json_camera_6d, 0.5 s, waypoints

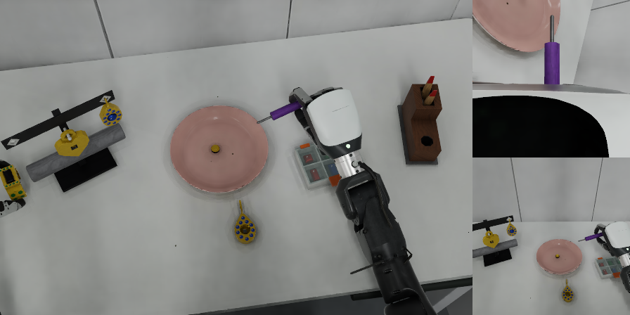R 117 -101 1145, -62 -16 76, -34 -82 -45, 15, tips -57 135 171, -53 173 165, -41 122 106, -58 127 97, -85 124 93. L -430 53 1125, 41 -6 91, -41 -91 12, 63, tips -4 109 189, -5 194 181, 5 124 115, 23 129 113, 45 130 116. Camera 1093, 0 -46 -89
{"right": {"position": [0.117, -0.101, 1.145], "rotation": [-0.705, 0.541, -0.458, -0.339, -0.825, -0.453], "gripper": 0.015, "thumb": [-0.057, 0.135, 0.171], "index": [-0.053, 0.173, 0.165], "middle": [-0.041, 0.122, 0.106], "ring": [-0.058, 0.127, 0.097], "little": [-0.085, 0.124, 0.093]}, "left": {"position": [-0.430, 0.053, 1.125], "rotation": [-0.816, 0.419, 0.398, -0.406, -0.906, 0.122], "gripper": 0.063, "thumb": [-0.004, 0.109, 0.189], "index": [-0.005, 0.194, 0.181], "middle": [0.005, 0.124, 0.115], "ring": [0.023, 0.129, 0.113], "little": [0.045, 0.130, 0.116]}}

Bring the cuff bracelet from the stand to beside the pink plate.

{"right": {"position": [0.117, -0.101, 1.144], "rotation": [-0.705, 0.542, -0.458, -0.339, -0.824, -0.453], "gripper": 0.000, "thumb": [-0.058, 0.135, 0.171], "index": [-0.052, 0.172, 0.165], "middle": [-0.041, 0.122, 0.106], "ring": [-0.058, 0.127, 0.097], "little": [-0.085, 0.124, 0.093]}, "left": {"position": [-0.407, 0.071, 1.084], "rotation": [-0.993, -0.054, 0.103, 0.043, -0.994, -0.102], "gripper": 0.043, "thumb": [-0.004, 0.109, 0.189], "index": [-0.005, 0.194, 0.181], "middle": [0.005, 0.124, 0.115], "ring": [0.023, 0.129, 0.113], "little": [0.045, 0.130, 0.116]}}
